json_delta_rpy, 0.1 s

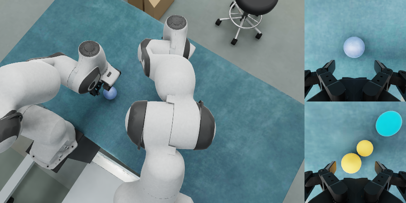R 546 3 96, 0 -1 -100, -100 0 0, 85. L 285 195 99, -5 -1 -100, -100 -2 5, 85. Camera 60 -202 1264, 23 14 -96, 54 -84 0

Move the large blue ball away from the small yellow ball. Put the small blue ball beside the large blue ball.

{"right": {"position": {"x": -9.3, "y": -10.1, "z": 2.9}}, "left": {"position": {"x": -3.2, "y": 13.3, "z": 1.9}, "rotation": {"roll": -0.5, "pitch": 0.9, "yaw": -0.2}, "grip": 1.00}}
